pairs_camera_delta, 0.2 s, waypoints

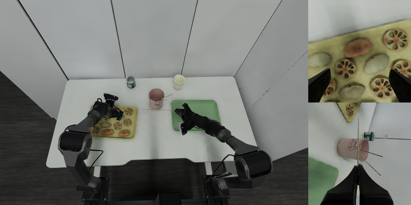R 124 46 968, -65 -31 70, -28 -75 -60, 1. L -252 65 1075, -1 18 98, 95 31 -4, 98. Camera 1034, 2 -50 -86

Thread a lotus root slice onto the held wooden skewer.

R: position x=+2 y=+23 z=+21 rotation rx=-8.1 ry=-5.4 rz=+2.4 grip=-1 | L: position x=-35 y=+23 z=-9 rotation rx=-7.3 ry=-1.4 rz=-1.9 grip=+2
